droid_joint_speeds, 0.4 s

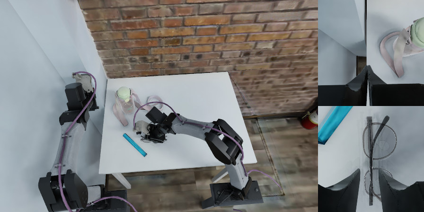R joints 49 121 85 -30 -17 -32, 277 57 29, 3 49 -87, 100 -8 -1, 29. L joints 4 81 69 -22 3 2, 410 331 235, 83 1 -56, 1 -100 0, 0. Camera -98 46 1001, 51 -2 -86, -6 -100 -1

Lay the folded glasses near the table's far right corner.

[-0.01, 0.00, 0.00, -0.01, -0.01, 0.00, 0.77, 0.00, 0.00, 0.00, 0.00, 0.00, 0.00, 1.00]
